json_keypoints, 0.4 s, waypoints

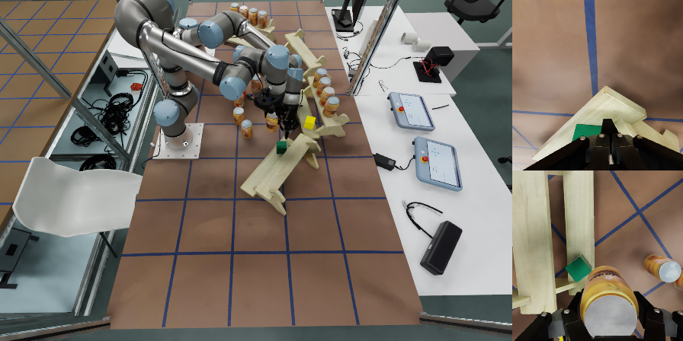R 500 -431 240, 0 0 -100, -81 59 0, 65. L 579 -400 74, -9 -56 -83, 100 -1 -9, 0. Camera 428 -1130 1005, -1 49 -87, 100 0 -1
{"right": {"points": [500.4, -430.8, 359.8, 534.3, -455.7, 239.7, 465.8, -405.5, 239.9]}, "left": {"points": [589.6, -333.3, 173.2, 589.4, -400.3, 73.1, 569.4, -400.1, 75.0]}}

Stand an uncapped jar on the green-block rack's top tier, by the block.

{"right": {"points": [499.9, -430.5, 359.6, 517.8, -443.6, 239.5, 481.7, -417.1, 239.6]}, "left": {"points": [591.3, -332.6, 155.3, 590.9, -399.4, 55.1, 570.7, -399.2, 57.0]}}
